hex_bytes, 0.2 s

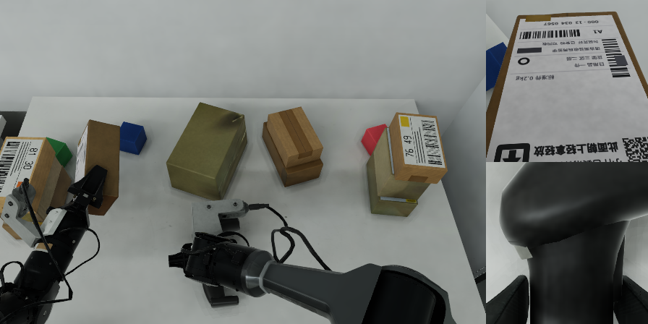R -43 741 270, -5 94 34, 99 1 12, 53. L -250 612 352, 20 13 97, 51 -86 1, 84. Camera 779, 2 83 55, 100 -3 0

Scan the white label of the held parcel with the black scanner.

8657E36F683780381CDFE8008008008008008008A5
